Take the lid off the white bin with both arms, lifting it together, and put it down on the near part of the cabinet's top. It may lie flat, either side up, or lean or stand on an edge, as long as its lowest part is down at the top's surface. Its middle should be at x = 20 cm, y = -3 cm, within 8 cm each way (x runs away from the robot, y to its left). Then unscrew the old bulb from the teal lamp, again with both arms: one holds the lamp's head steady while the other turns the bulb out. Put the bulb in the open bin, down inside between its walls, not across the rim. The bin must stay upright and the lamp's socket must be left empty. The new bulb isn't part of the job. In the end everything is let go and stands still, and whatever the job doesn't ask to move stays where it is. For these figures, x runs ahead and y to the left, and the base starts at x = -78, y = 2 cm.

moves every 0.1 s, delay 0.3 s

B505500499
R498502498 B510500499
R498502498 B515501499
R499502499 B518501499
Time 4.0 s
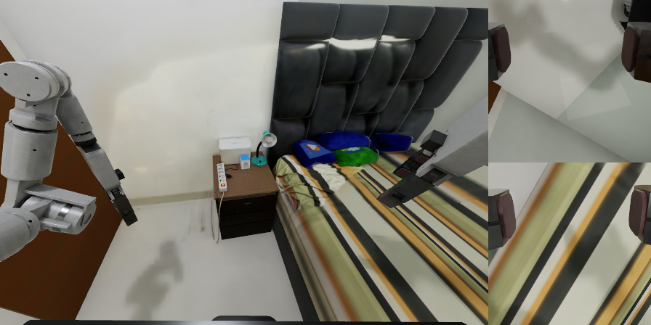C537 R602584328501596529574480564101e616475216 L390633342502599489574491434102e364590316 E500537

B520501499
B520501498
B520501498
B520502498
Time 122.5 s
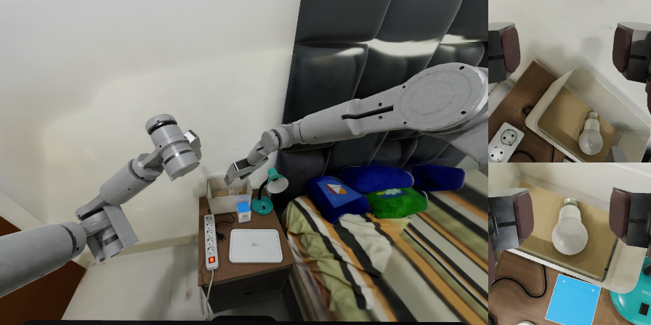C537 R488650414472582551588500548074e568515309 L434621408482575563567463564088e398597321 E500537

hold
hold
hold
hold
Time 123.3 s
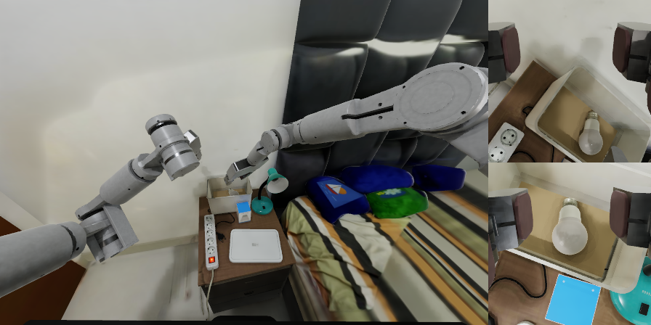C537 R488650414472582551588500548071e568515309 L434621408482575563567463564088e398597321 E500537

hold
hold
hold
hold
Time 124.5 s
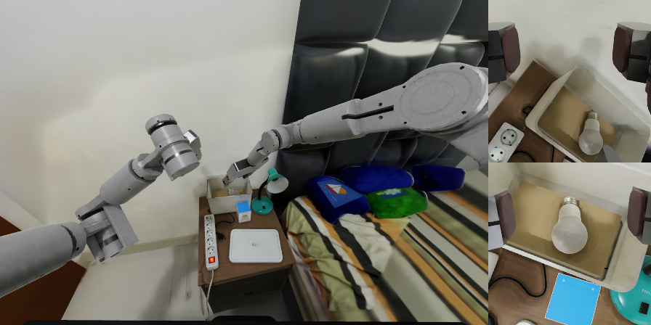C537 R488650414473582551588500548101e568515309 L434621408482575563567463564088e398597321 E500537

hold
hold
hold
hold
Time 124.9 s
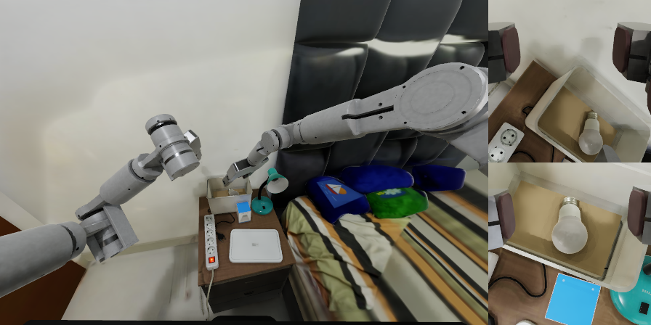C537 R488650414473582551588500548101e568515309 L434621408482575563567463564088e398597321 E500537

hold
hold
hold
hold
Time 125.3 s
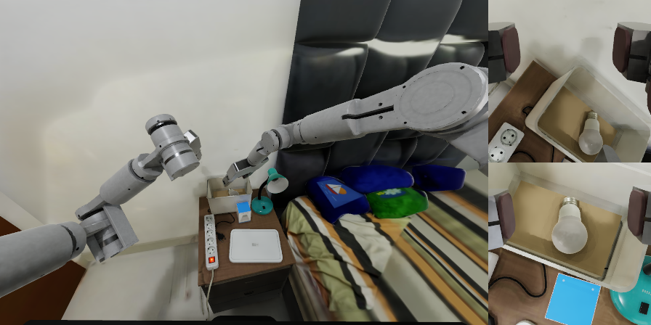C537 R488650414473582551588500548101e568515309 L434621408482575563567463564088e398597321 E500537

hold
hold
hold
hold
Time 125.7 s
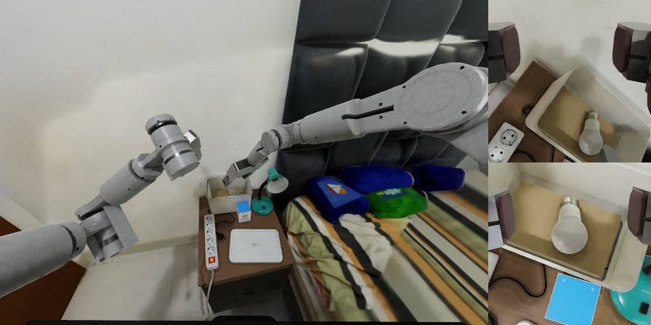C537 R488650414473582551588500548101e568515309 L434621408482575563567463564088e398597321 E500537

done
